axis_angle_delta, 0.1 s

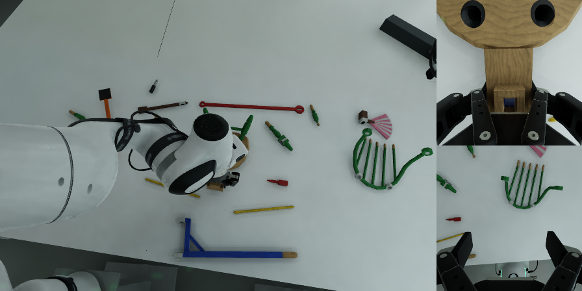R 539 -419 391, -3 -1 -100, -8 -100 2, 87. L 372 40 22, 0 -4 -100, -7 -100 4, 54. Camera 140 8 756, 45 5 -89, 14 -99 1

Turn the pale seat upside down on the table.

left position: -0.2 0.3 -1.2; rotation: 0.92 -0.23 -0.31 1.6; gripper: 1.3
